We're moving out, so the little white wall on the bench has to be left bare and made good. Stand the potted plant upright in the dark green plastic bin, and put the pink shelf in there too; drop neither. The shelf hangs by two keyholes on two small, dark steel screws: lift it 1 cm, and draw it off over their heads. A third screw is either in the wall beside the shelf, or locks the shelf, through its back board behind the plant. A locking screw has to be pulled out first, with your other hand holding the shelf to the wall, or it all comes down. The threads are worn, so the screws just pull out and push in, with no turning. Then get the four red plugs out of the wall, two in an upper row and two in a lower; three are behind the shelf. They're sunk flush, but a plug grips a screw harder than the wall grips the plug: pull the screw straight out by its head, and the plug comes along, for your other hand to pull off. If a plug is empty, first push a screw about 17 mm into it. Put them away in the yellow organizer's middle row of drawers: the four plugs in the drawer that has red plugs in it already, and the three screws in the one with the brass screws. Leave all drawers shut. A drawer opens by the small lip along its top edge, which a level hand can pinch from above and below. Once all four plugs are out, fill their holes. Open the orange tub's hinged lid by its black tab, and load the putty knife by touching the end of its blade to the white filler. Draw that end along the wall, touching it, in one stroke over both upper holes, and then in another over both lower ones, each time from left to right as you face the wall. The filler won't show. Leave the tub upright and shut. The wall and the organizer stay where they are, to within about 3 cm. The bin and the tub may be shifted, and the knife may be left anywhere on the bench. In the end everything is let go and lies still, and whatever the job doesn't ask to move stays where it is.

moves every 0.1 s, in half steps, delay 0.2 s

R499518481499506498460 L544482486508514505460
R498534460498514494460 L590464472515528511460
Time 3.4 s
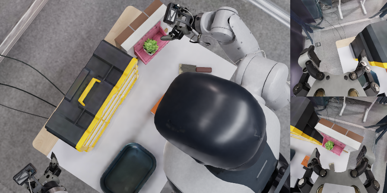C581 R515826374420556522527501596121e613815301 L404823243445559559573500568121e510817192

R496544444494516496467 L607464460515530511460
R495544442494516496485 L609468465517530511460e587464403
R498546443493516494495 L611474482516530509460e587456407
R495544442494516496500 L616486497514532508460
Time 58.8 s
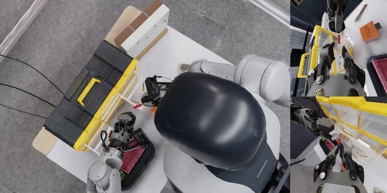C581 R495835297416543465479533592004e626807305 L487835288535536586547573450021e473784159

hold
L511512524
L520524548
L521522550
L513516540
L503510520500500500492
L498504505500500500492
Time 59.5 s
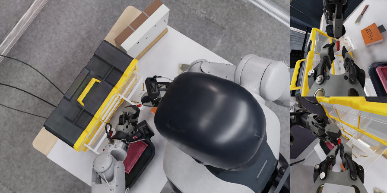C581 R495835297416543465479533592004e626807305 L490838295536536586548573450021e474790165

L496502500500500500488
L497502499500500500490
L496502500500500500492
L496502500500500500492
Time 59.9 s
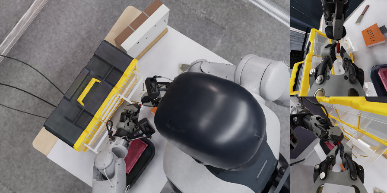C581 R495835297416543465479533592004e626807305 L491839298536535586548573450010e474792167

L496502500500500500495
L496502500498498501495
R509496501 L496502500
R519492504 L496502500
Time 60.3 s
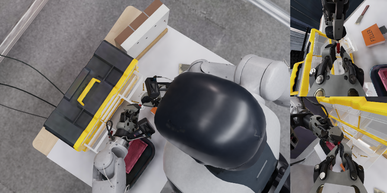C581 R495835297416543465479533592004e626807305 L491839298536535586548573450009e474792167

R531488508 L496502500
R538484509 L496504500
R531490508
R522496507
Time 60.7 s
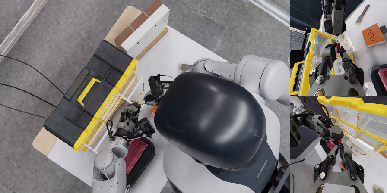C581 R499833298416542465479533592004e629804305 L491839298535536586548573450009e474792167

R511500502
R506502500
hold
hold
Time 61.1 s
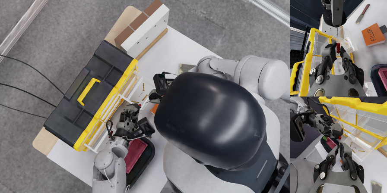C581 R502832300416542465479533592004e632801307 L491839298535536586548572450009e474792167

hold
R494516517517478494497 L471506462475486486491
R484530538533456485497 L442512426451472472491
R471532560543450484497 L426510411443468468491
R468530561546448485497 L430508411443468468491
R469532554542450486497 L428508412442466471491
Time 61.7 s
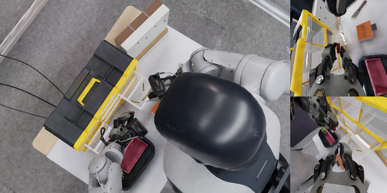C581 R502836301425551457466527590004e628805315 L485842290531548582561556444009e473788163

R469536554540452487497 L428506412442468471491
R472550534534462487497 L440524433451476482491
R472560517528470489497 L452546452457484493491
R480560497519476493497 L481560479465494503491
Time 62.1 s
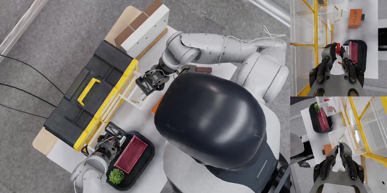C581 R497845312452574453435506576004e607809339 L470846269529575559584510447009e470779158

R480552493513482495497e455498523 L495566498475502512491
R488536492509488495497e470490528 L504548505484504508491
R494524500507492497497 L503532503489502504491
R495510504504498499514 L500512504497502503514
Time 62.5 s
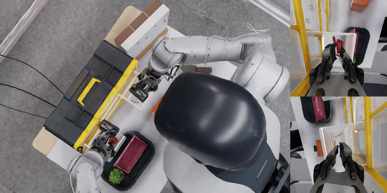C581 R494857312464582456424501565004e596810343 L466858264524588541586500449009e468782164

R498504501502500499506 L501504502501502502505
hold
hold
hold
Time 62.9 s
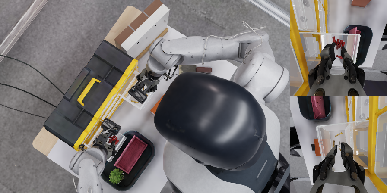C581 R494859312465584457422500563010e594809345 L466860265522590538586501449015e468784166

hold
hold
R507454506489514506500 L503454501515498490500
R514410514479528512500 L503410503532494482500
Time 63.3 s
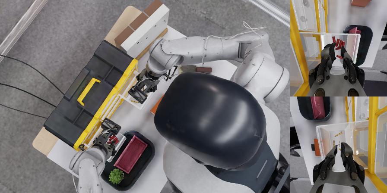C581 R494859312465584458422500563010e595809345 L466860265522590538586501449014e468784165

R532424533476540516500e602454510 L510412515541502495507
R542454544475550518500e626446489 L528436530546514508507
R556486552475556518500 L552458547551524515505
R560498552473558519500 L557472553553526523500
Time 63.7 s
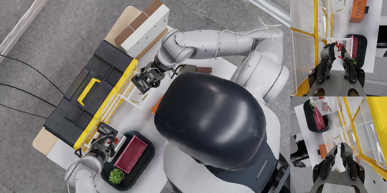C581 R494845315449573455435502576010e605805347 L466847267527579555586506450016e469778158

R564506551472560517500 L564476557554528524500
R562504551471562520500 L569476557554530524500
R558506553472560521500 L560480550546524521500
R555512560474558521500 L548486542539520517500
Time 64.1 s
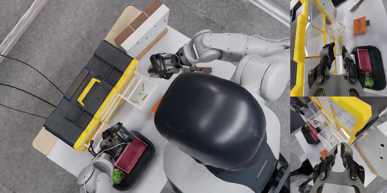C581 R503840327419552473475512596010e631794332 L478839280530554579569545444020e474780156

R548522570478556521507 L533490530526514512500
R542528576483556522507 L520496520515508507500
R536536585490554523505e483526410 L506496511508504503500
R531542589492550524500e467540425 L501500504
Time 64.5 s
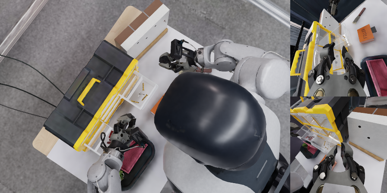C581 R511840339406535497507526596011e640791312 L487836287535538586556565448020e475785158

R527544593493550526500
R523542594495550526500
R522544592495548526500
R522542592495548526500
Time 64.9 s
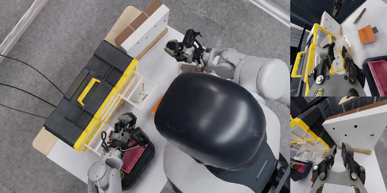C581 R518847357406518530535535587015e635798297 L487836288536536586554567450020e475786159

R518538581496544523500
R516532571497538520500
R510522550497524514500
R506514532498516507500
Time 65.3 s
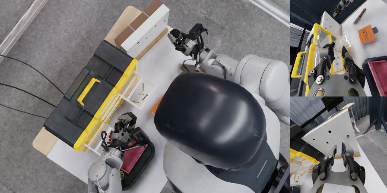C581 R523855377422502562556546569015e621809292 L487835288536536586554567450020e475786159

R504506516500508504500
R502504506
hold
hold
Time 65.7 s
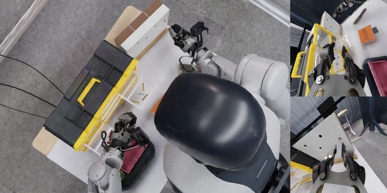C581 R524858382428499569560550563015e615812292 L487835288536536586554567450020e475786159

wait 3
R487496518
R474492533501500497500
R472490534
R478494526
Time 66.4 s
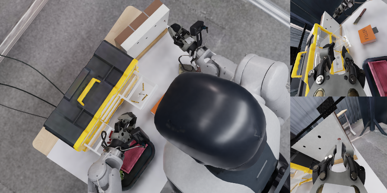C581 R523858384428499569560550562015e614813293 L487835288536536586554567450020e475786159

R488500513
R496500506
R501502502499500498484
R500502500499500498485
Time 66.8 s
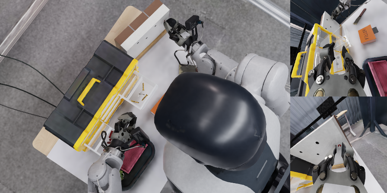C581 R519856388428499569560550563015e612815296 L487835288536536586554567450020e475786159

R500500500500500500493
hold
hold
hold
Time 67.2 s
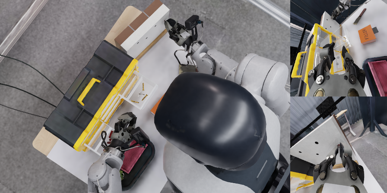C581 R519857388428500570560550563004e612815296 L487835288536536586554567450020e475786159

R503500497
R506502493
R520502480
R533502468
R537498450499496498497
R534494438498492494497
R505474412496478489497
